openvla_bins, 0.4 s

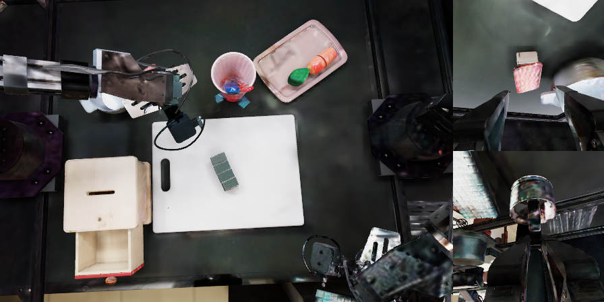R 306 230 556, 51 24 83, 22 -96 14, 10. L -158 -148 669, -23 -21 95, -85 52 -9, 51. Camera 712, -1 -17 -99

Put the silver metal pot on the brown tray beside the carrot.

117 94 127 128 129 131 0 128 128 128 128 128 128 217
